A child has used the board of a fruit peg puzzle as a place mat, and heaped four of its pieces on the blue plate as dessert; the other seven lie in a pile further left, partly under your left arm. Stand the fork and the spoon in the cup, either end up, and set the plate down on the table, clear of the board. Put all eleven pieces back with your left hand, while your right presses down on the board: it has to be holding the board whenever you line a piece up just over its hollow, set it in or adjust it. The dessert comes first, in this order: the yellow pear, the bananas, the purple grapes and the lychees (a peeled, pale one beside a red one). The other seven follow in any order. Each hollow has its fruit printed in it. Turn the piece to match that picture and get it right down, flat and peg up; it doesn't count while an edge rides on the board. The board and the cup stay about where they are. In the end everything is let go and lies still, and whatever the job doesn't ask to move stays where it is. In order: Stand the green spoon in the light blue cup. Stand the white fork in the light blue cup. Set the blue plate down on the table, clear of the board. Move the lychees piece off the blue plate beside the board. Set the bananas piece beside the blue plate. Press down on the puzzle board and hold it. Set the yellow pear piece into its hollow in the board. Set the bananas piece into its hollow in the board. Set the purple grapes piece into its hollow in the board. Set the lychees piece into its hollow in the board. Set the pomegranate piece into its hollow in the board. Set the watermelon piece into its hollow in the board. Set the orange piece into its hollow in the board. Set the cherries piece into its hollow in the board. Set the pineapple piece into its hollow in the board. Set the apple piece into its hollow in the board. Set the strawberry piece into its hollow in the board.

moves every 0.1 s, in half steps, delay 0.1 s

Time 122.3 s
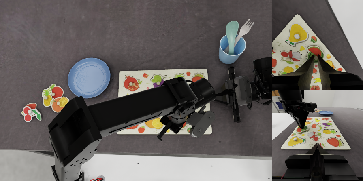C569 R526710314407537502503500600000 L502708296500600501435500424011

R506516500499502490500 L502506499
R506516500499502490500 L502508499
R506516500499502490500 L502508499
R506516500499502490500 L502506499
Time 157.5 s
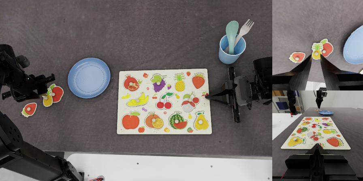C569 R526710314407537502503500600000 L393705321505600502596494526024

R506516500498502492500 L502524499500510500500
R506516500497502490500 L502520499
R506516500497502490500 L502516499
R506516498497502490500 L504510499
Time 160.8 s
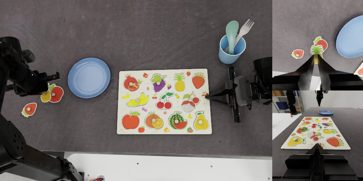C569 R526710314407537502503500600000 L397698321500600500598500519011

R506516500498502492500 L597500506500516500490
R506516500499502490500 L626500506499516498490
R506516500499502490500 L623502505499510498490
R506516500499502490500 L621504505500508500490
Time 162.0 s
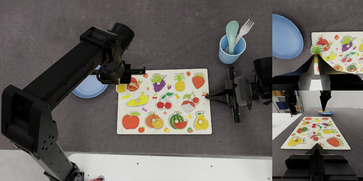C569 R526710314407537502503500600000 L462698326498600500600502497011

R506516500498502492500 L618502502
R506516498499502490500 L616502503497496503490
R506516500499502490500 L614504501497496503490
R506516500499502490500 L601514498497496503490
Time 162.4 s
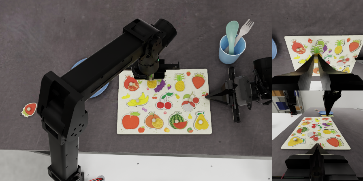C569 R526710314407537502503500600000 L487698329498600500600502498011

R506516498497502490500 L588522498497496503490
R506516500497502490500 L566532499497496505490
R506516500497502490500 L551536497497496503490
R506516498497502490500 L524534498
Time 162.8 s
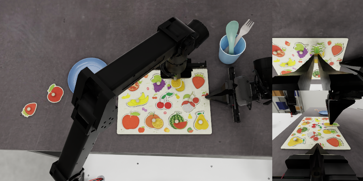C569 R526710314407537502503500600000 L504702329498600499600502499011

R506516500500502492500 L508528498
R506516500500502492500 L500518500
R506516500500502492500 L499512498
R506516500497502490500 L498508499
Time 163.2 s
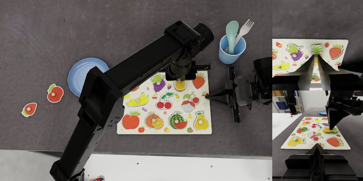C569 R526710314407537502503500600000 L506706329498600499600502500011

R506516500497502490500 L498506499
R506516498497502490500 L498506499
R506516498500502492500 L498506499
R506516500500502492500 L498506499
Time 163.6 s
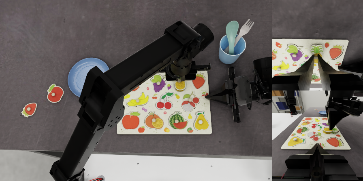C569 R526710314407537502503500600000 L506706329497600498600503500011

R506516500497502490500 L499504498
R506516500497502490500
R506516498497502490500
R506516498500502492500
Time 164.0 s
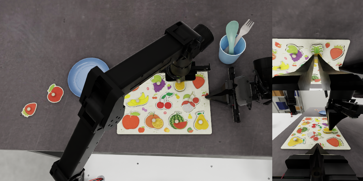C569 R526710314407537502503500600000 L506707329497600498600503500011

R506516500500502492500
R506516500498502492500
R506516500497502490500 L501500498
R506516498497502490500 L503502495
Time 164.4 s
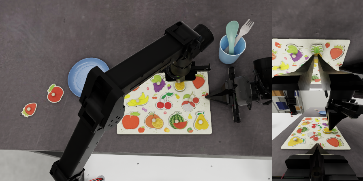C569 R526710314407537502503500600000 L506707329497600498600503500011

R506516498497502490500 L503504495
R506516500497502490500 L501506498
R506516500497502490500 L500506500
R506516498499502490500 L500506500
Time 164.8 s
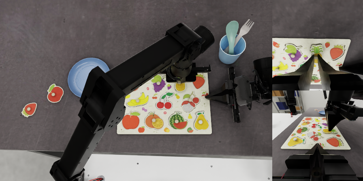C569 R526710314407537502503500600000 L506708328497600498600503500011

R506516498500502492500 L500506500
R506516500500502492500 L500508500
R506516500497502490500 L500506500
R506516498497502490500
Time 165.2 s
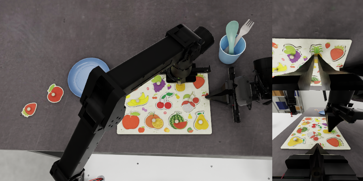C569 R526710314407537503503500600000 L506709328497600498600503500011

R506516498497502490500
R506516500497502490500
R506516500497502490500
R506516498498502492500
R506516498500502492500
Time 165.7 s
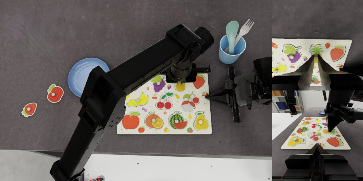C569 R526710314407537502503500600000 L506709328497600498600503500011

R506516500500502492500
R506516500497502490500
R506516500497502490500
R506516498497502490500
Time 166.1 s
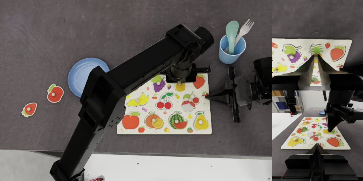C569 R526710314407537502503500600000 L506709328497600498600503500011

R506516500498502492500
R506516500498502492500
R506516498500502492500 L500500500501500502514
R506516498499502490500 L500500500501500502505
R506516500497502490500
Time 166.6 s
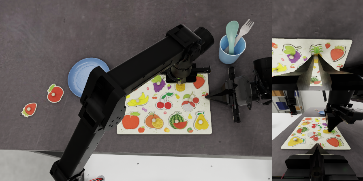C569 R526710314407537502503500600000 L506709328497600498600503500015

R506516500497502490500 L501496502
R506516498497502490500 L499496502
R506516498499502490500 L499496502
R506516500499502490500
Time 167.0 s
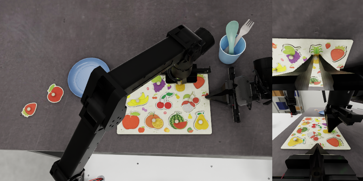C569 R526710314407537502503500600000 L506710328496600498600504500016

R506516500497502490500 L499496502500500500504
R506516500497502490500
R506516498498502492500 L500490500500500500506
R506516498500502492500 L500482500
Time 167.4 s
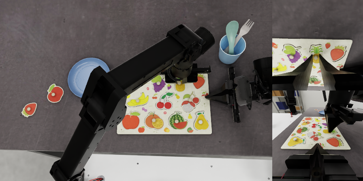C569 R526710314407537502503500600000 L506709328496600498600504500019

R506516500500502492500 L485456500
R506516500497502490500 L471432499500498500500
R506516500497502490500 L427432498501494498500
R506516500497502490500 L394450497501492498500
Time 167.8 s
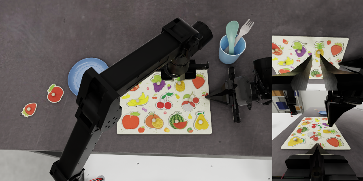C569 R526710314407537502503500600000 L502701328496600498600504502022

R506516500498502492500 L376476499499492498506
R506516498498502492500 L376492499501492498506
R506516500500502492500 L375498497501494498507
R506516500499502490500 L376498499503494497500
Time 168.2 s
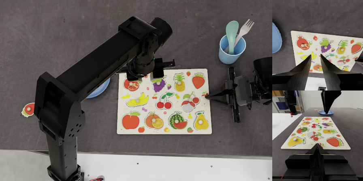C569 R526710314407537502503500600000 L477696327496600497599504510028

R506516500499502490500 L376498501503492497505
R506516500497502490500 L376498499503490497500
R506516498497502490500 L376498499503484497500
R506516498499502490500 L373496498503478497500
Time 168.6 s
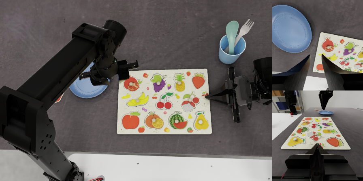C569 R526710314407537502503500600000 L455696326497600497598503517033

R506516500499502490500 L373496498503476497500
R506516500498502492500 L375498497503476497500
R506516498498502492500 L377500497503476497500
R506516498497502490500 L377500497503476497500
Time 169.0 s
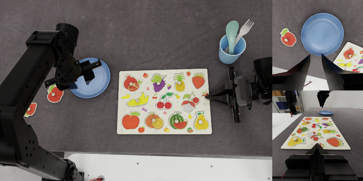C569 R526710314407537502503500600000 L426696325498600497593502537033

R506516500497502490500 L390512498503478497500
R506516500497502490500 L404526498501480498500
R506516498499502490500 L428538500501484498500
R506516498500502492500 L443540503504488499500
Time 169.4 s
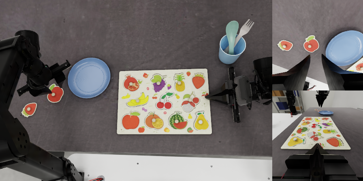C569 R526710314407537502503500600000 L404699324499600497585502553033

R506516500500502492500 L472524503506496498500
R506516500497502490500 L491508506
R506516500497502490500 L502498506
R506516498497502490500 L503498505
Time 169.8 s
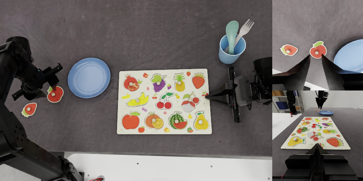C569 R526710314407537502503500600000 L399704323499600497583502556033

R506516498498502492500 L503498503
R506516500498502492500 L503496503
R506516500498502492500
R506516500500502492500
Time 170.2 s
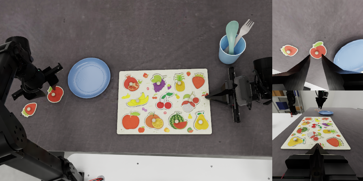C569 R526710314407537502503500600000 L399703324499600498583502556033

R506516498499502490500
R506516500499502490500
R506516500497502490500
R506516500497502490500
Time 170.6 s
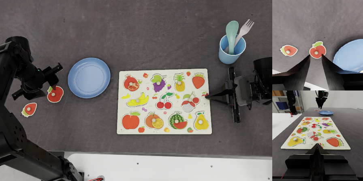C569 R526710314407537502503500600000 L399703324500600499583501556033

R506516500497502490500
R506516498499502490500 L502514499502498499489
R506516498500502492500 L502528499504498499489
R506516500500502492500 L502530501502498499492
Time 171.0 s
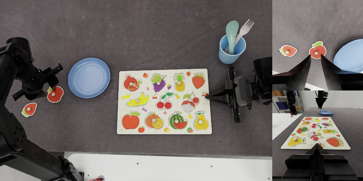C569 R526710314407537502503500600000 L399705323500600499583501556026

R506516500497502490500 L499524504
R506516500497502490500 L499518504
R506516498497502490500 L501514502
R506516498498502492500 L501508502
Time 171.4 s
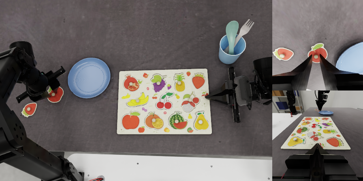C569 R526710314407537502503500600000 L399709324500600500583500556022

R506516500498502492500 L501504502
R506516500498502492500
R506516498499502490500
R506516498499502490500
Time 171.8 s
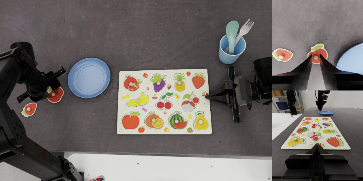C569 R526710314407537502503500600000 L399710324500600500583500556022

R506516500497502490500 L502500499500500500478
R506516500497502490500 L502500499500500500478
R506516498498502492500 L502500499500500500490
R506516498500502492500 L500500500500500500490
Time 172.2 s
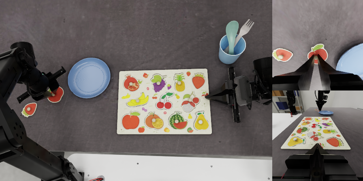C569 R526710314407537502503500600000 L399710324500600500583500556011

R506516500500502492500 L500500500500500500490
R506516500497502490500 L500490500
R506516500497502490500 L500482500
R506516498497502490500 L504464499
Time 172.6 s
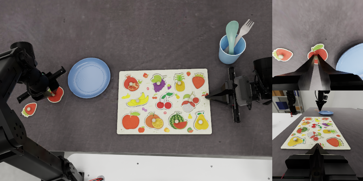C569 R526710314407537503503500600000 L399710324500600500583500556011

R506516498498502492500 L507454496
R506516500497502490500 L516446492
R506516500497502490500 L522444488498500501490
R506516498498502492500 L514464492
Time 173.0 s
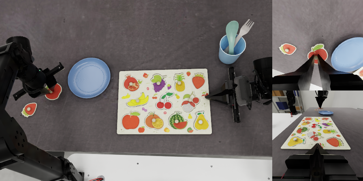C569 R526710314407537502503500600000 L400702324500600501583500556011

R506516498500502492500 L505488495
R506516500500502492500
R506516500497502490500
R506516498497502490500
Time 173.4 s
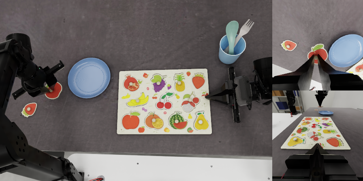C569 R526710314407537503503500600000 L402698323500600501583500556011

R506516498497502490500
R506516500497502490500
R506516500498502492500
R506516498500502492500
R506516498500502492500
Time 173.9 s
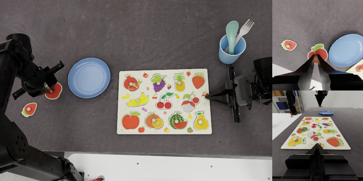C569 R526710314407537502503500600000 L403698323500600500583500556011

R506516500497502490500
R506516500497502490500
R506516498497502490500
R506516500499502490500 L547500482500520500490
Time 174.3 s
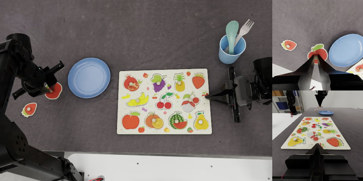C569 R526710314407537502503500600000 L403698323500600500583500556011

R506516500497502490500 L596500463500542500490
R506516500497502490500 L622502454500558500490
R506516498499502490500 L620504452500562500490
R506516498500502492500 L620504452500564500490
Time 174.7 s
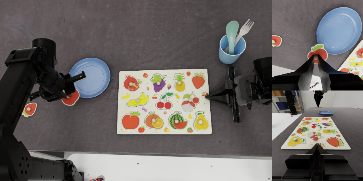C569 R526710314407537502503500600000 L421698316500600500595500532011

R506516500500502492500 L620502452502566499490
R506516500497502490500 L618502453502568499490
R506516500497502490500 L618502453502570499490
R506516500498502492500 L607512458500564500490
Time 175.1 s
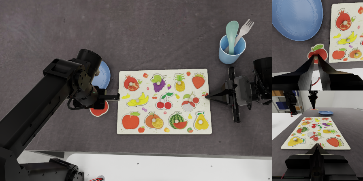C569 R526710314407537502503500600000 L445698307500600501599500487011

R506516498498502492500 L598520462500556500490
R506516500500502492500 L578530473502542499490
R506516500499502490500 L565534481503534497490
R506516498497502490500 L535534491502520499490
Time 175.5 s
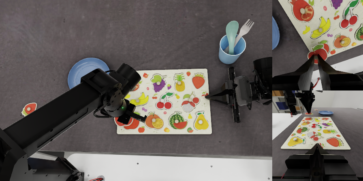C569 R526710314407537502503500600000 L461701300500600500590500457011

R506516500497502490500 L514530496502508499490
R506516500497502490500 L502516501
R506516498499502490500 L501506502
R506516498500502492500
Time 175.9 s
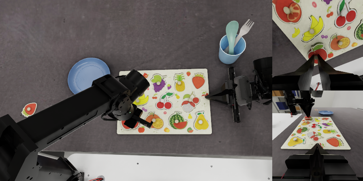C569 R526710314407537502503500600000 L465706298500600500587500450011

R506516500500502492500
R506516500497502490500
R506516500497502490500
R506516498497502490500
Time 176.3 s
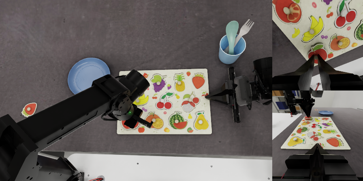C569 R526710314407537502503500600000 L465707299501600500587500450011

R506516498498502492500
R506516500498502492500
R506516500498502492500
R506516498497502490500
R506516500499502490500
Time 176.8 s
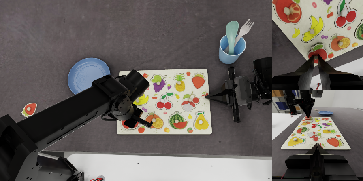C569 R526710314407537502503500600000 L465707299500600501587500450011

R506516500499502490500
R506516498499502490500 L500504500
R506516500499502490500 L501508502500502500490
R506516500497502490500 L501508502
R506516498497502490500 L501506502
R506516498498502492500 L500506500
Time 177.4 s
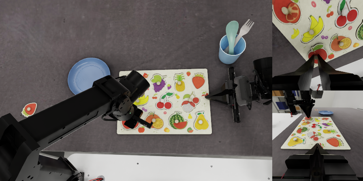C569 R526710314407537502503500600000 L465708299501600501586500449011

R506516500498502492500 L498508501
R506516500500502492500 L498508501
R506516500500502492500 L501508502
R506516500499502490500 L501506502
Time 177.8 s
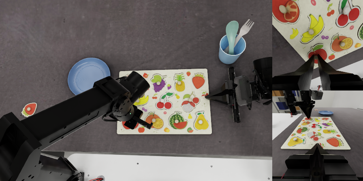C569 R526710314407537502503500600000 L465709299500600501586500449011

R506516500497502490500
R506516498497502490500
R506516498499502490500
R506516500499502490500
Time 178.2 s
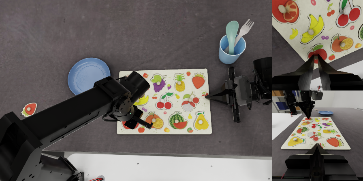C569 R526710314407537502503500600000 L465709299500600501586500449011

R506516500497502490500
R506516500497502490500
R506516498498502492500
R506516498500502492500
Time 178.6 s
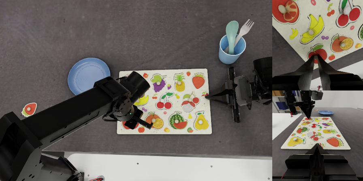C569 R526710314407537502503500600000 L465709299501600501586500449011

R506516500500502492500
R506516500497502490500
R506516498497502490500
R506516500497502490500
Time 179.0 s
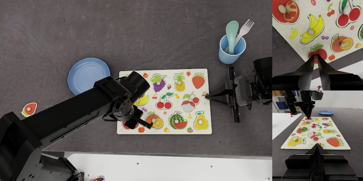C569 R526710314407537502503500600000 L465709299501600501586500449011

R506516500498502492500 L500500500500500500514
R506516500498502492500 L500500500500500500505
R506516500500502492500
R506516498499502490500 L498496499
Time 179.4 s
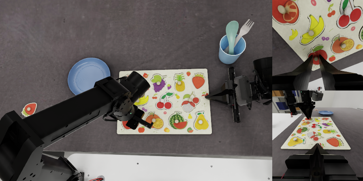C569 R526710314407537502503500600000 L466710299501600501586500449018

R506516500499502490500 L499496496
R506516500497502490500 L499498496
R506516498497502490500
R506516500499502490500 L501496498500500500504
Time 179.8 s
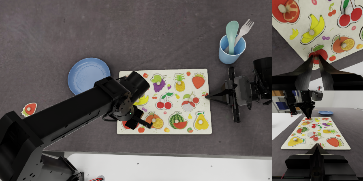C569 R526710314407537502503500600000 L465710299500600501586500449016

R506516500499502490500 L502496499
R506516498498502492500 L502490499500500500506
R506516498500502492500 L500484500
R506516500500502492500 L488458501500496500500
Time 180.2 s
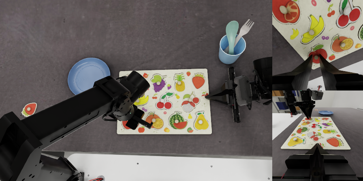C569 R526710314407537502503500600000 L465709299500600501586500449021

R506516500497502490500 L476438502500490500500
R506516498497502490500 L436440507498470501500
R506516498497502490500 L403454509497452503500
R506516500497502490500 L383476510497438503507
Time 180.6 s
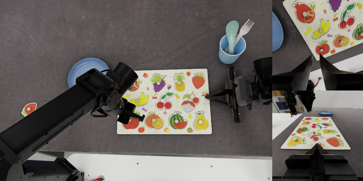C569 R526710314407537502503500600000 L458698301501600502592500460022

R506516500497502490500 L378494509497432503507
R506516498497502490500 L377502512499430504508
R506516498500502492500 L378502515501432504505
R506516500500502492500 L378500515501434504500
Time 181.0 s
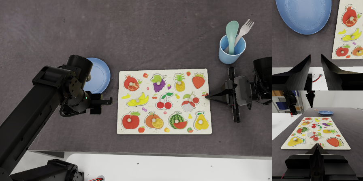C569 R526710314407537502503500600000 L434696304500600501600500504031

R506516500497502490500 L377500513501436502500
R506516500497502490500 L378500515501438502500
R506516498497502490500 L379500519501438504500
R506516498500502492500 L379502521503442503500
